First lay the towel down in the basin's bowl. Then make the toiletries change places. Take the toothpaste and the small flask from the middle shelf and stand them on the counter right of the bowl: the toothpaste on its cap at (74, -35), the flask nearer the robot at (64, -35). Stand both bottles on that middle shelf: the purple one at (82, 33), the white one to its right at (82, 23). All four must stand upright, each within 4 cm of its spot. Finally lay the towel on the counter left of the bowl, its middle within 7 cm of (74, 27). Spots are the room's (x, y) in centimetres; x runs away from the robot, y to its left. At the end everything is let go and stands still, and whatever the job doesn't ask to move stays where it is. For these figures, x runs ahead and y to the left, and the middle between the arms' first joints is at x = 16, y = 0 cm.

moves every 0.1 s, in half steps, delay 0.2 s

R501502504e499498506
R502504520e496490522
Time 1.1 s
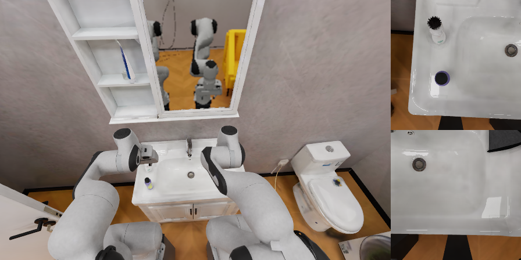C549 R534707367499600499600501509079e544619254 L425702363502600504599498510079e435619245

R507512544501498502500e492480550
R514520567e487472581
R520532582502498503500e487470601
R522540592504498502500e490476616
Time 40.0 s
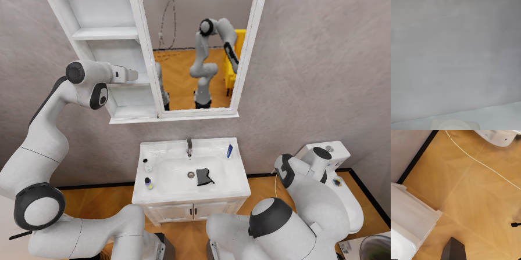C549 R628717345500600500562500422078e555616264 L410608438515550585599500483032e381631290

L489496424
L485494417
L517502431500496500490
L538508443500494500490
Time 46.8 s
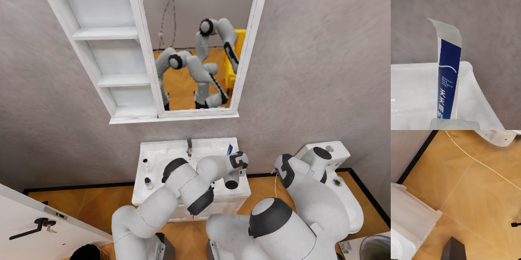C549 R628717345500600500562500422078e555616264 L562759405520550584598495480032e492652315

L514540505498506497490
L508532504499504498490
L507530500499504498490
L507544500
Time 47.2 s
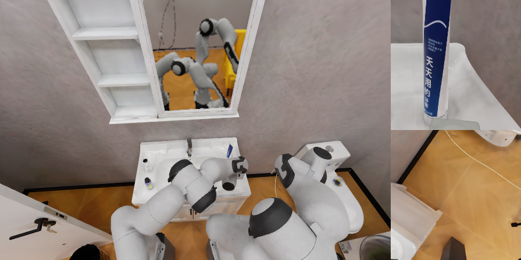C549 R628717345500600500562500422078e555616264 L564771407526550583596492475032e495661319

L504530502
L505514504
L503510500
L500522500
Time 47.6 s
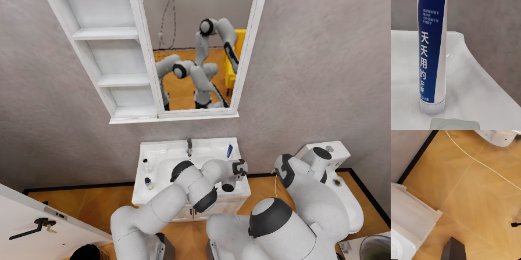C549 R628717345500600500562500422078e555616264 L565777407527550582596492473032e497666321

L502520499500502497490
L503512500
L503510500
L501514502
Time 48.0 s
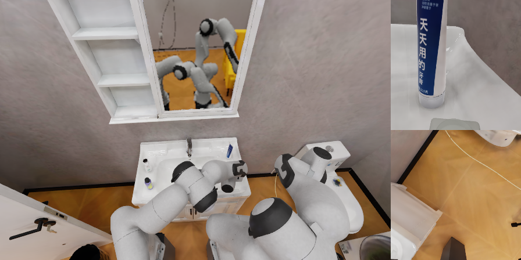C549 R628717345500600500562500422078e555616264 L565781407528550582596491473032e497669321

L503516500
L502508499
hold
L500496500
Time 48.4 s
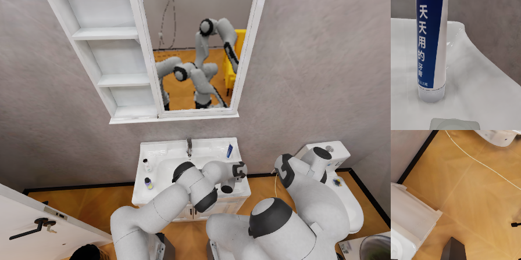C549 R628717345500600500562500422078e555616264 L565784407528550582596491473032e498671322

hold
hold
hold
hold
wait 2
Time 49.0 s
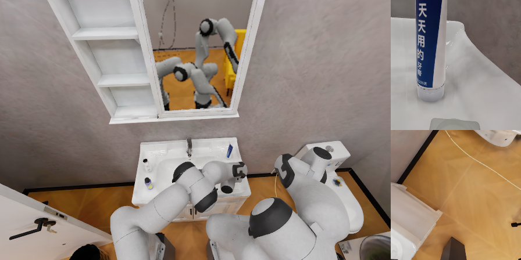C549 R628717345500600500562500422078e555616264 L566784407528550582596491473032e498671322

L500504500
L502508499
L501510502
L501512502
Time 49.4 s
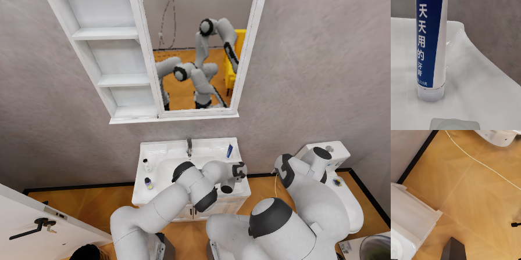C549 R628717345500600500562500422078e555616264 L565784407528550582596491472032e497671322

L502512503
L503512500
L500500500
L500500500
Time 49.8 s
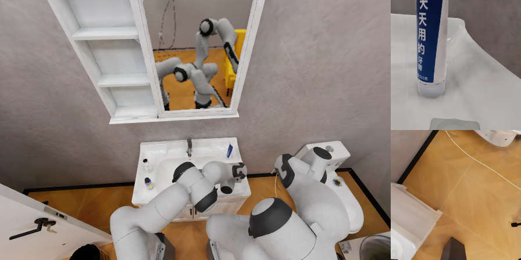C549 R628717345500600500562500422078e555616264 L565786407528550582596491472032e498672322

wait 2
L500500500500500500532
L500500500500500500532
L500500500500500500532
L500500500500500500512
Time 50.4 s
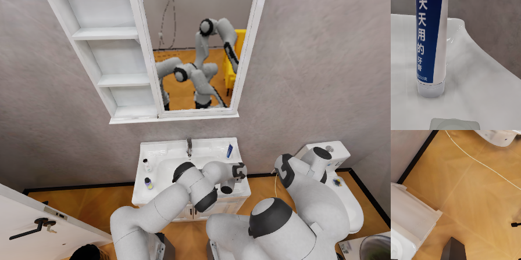C549 R628717345500600500562500422078e555616264 L565786407528550582596491472041e498672322

hold
hold
L494458477
L487416455
L469400443501496502500
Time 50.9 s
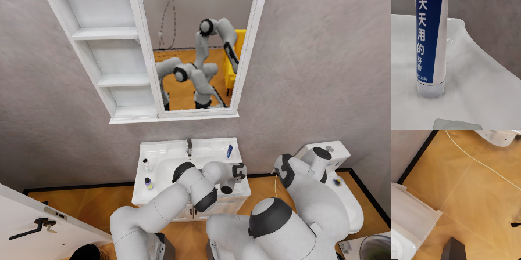C549 R628717345500600500562500422078e555616264 L565785407528550582596491472063e497670322

L455420451501490502500
L436462470501482504500
L436472477501482504500
L434476481501480504500
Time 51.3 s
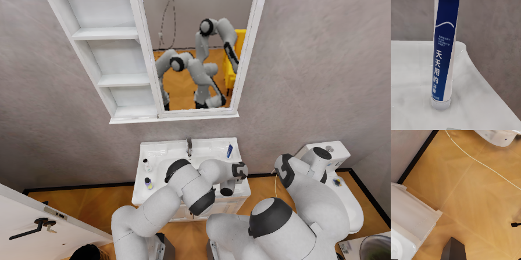C549 R628717345500600500562500422078e555616264 L559768397525550583597491476063e493653315

L433480482502480503500
L431482483501478504500
L431482483501478504500
L431480486501478504500
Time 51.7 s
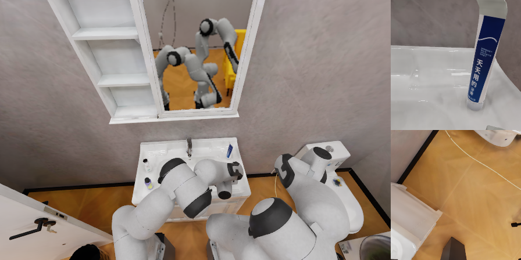C549 R628717345500600500562500422078e555616264 L546764394512550586599493490063e489644311

L431482486501478504500
L428486485501478504500
L430486489501478504500
L429486490501476502500
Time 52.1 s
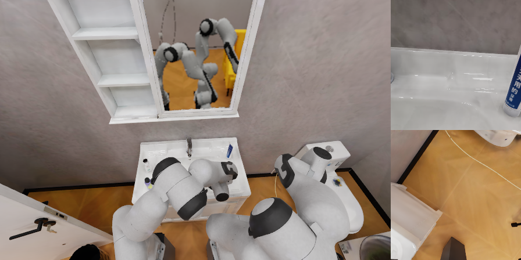C549 R628717345500600500562500422078e555616264 L531760391497550587600496506063e484638308

L429488490501476502500
L430488491501476504500
L429490494501474504500
L429490497500474503500
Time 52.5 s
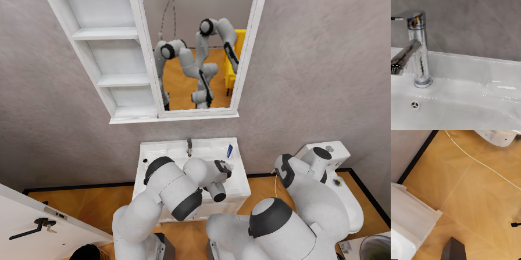C549 R628717345500600500562500422078e555616264 L517758389482549585598497522063e480633306

L429492497501474502500
L427494498501474502500
L430494501502474503500
L431498503501474504500
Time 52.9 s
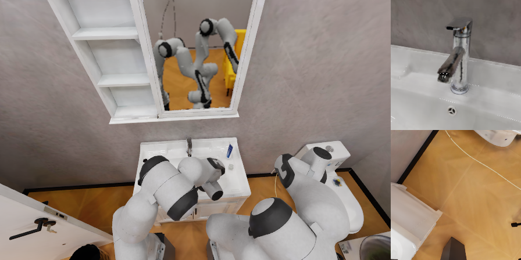C549 R628717345500600500562500422078e555616264 L502756389466548581592498539063e476631306

L427498505501472502500
L429500507501472502500
L429500507501472502500
L430502509502472503500
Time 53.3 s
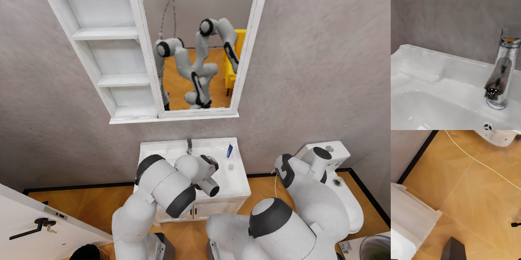C549 R628717345500600500562500422078e555616264 L487756390450546573583499556063e474630307

L431504510502470503500
L431506513501470504500
L433508514501472502500
L433506516501472502500
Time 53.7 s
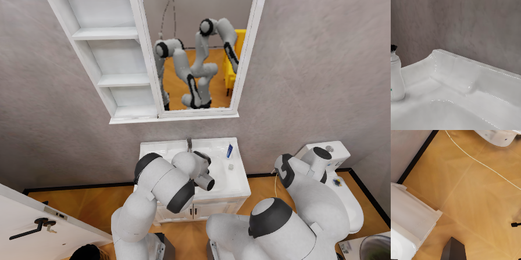C549 R628717345500600500562500422078e555616264 L472756391435544562569500572063e473631310

L432508515502470503500
L433508516501470504500
L435510515501472504500
L433508516501472504500
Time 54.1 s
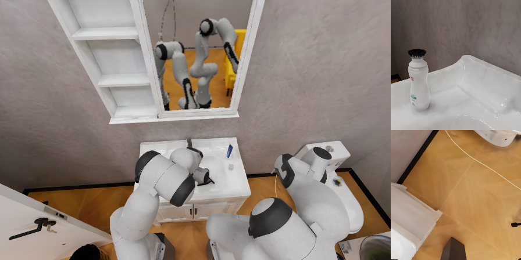C549 R628717345500600500562500422078e555616264 L457757394423542548553500585063e473633314

L433506516501470504500
L464504511501482502500
L470504509501486502500
L467504506501484502500
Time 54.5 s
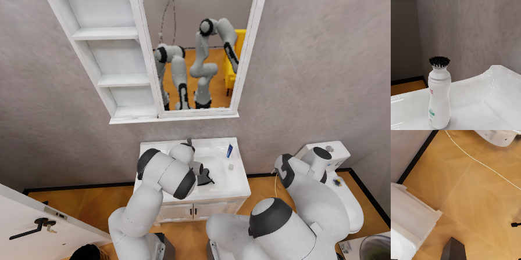C549 R628717345500600500562500422078e555616264 L443759397414540532535500594063e473636320

L453506510500480503500
L473506510498490501500
L486502505500492500500
L487502502501492502500
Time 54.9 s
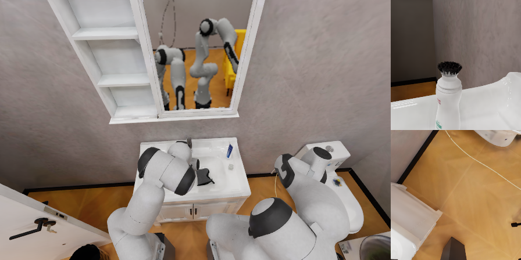C549 R628717345500600500562500422078e555616264 L436760398411539523525500597063e473639323

L477502506501490502500
L480504507500492500500
L486502505500492500500
L488502504500494500500
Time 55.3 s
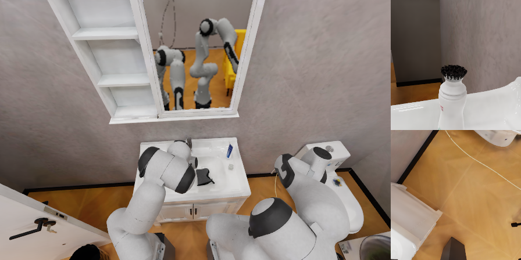C549 R628717345500600500562500422078e555616264 L432760399409538519520500598063e472640325

L486502505500494503500
L486504505498494501500
L492502503
L497500502
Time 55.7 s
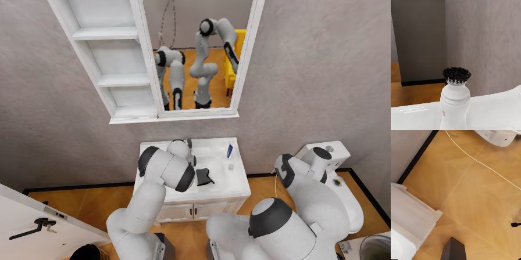C549 R628717345500600500562500422078e555616264 L430760399408537515516500599063e472641326

hold
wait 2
L479510505500498503500
L455520510499498506500
L439528512500500507500
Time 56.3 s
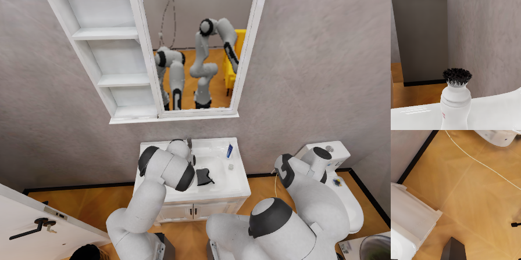C549 R628717345500600500562500422078e555616264 L428760400408537514515501599063e472642327

L442526512499502506500
L470510507
L474508509
L471508508
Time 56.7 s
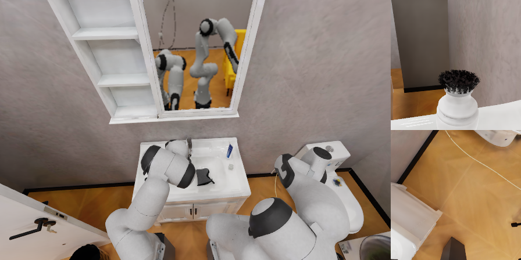C549 R628717345500600500562500422078e555616264 L418765401407533513514502599063e472647331

L463512507
L475510506
L486506505
L488506504
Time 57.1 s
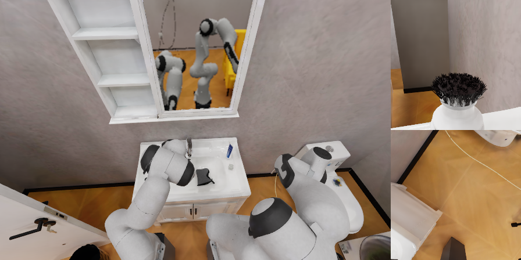C549 R628717345500600500562500422078e555616264 L412766402407533512514502599063e471648334

L482508503
L484506504
L485504506
L486504505
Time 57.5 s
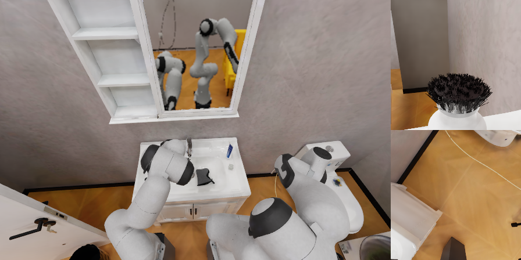C549 R628717345500600500562500422078e555616264 L409767402407533513514502599063e471649335

L487506502
L492504503500500500460
L497502502500500500460
L500502503501500502460
